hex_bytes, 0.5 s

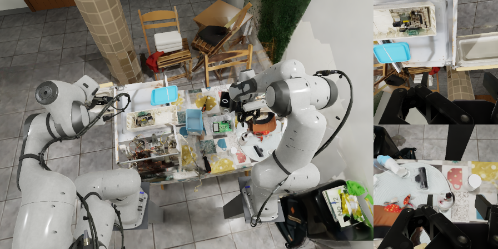R 368 1099 580, 17 82 -54, -97 5 -22, 72. L -400 737 507, 0 87 49, -100 3 -6, 88. Camera 1330, -2 88 47, 100 2 0

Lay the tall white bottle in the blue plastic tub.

68F8379B47B49C77B331C800800800800800800000
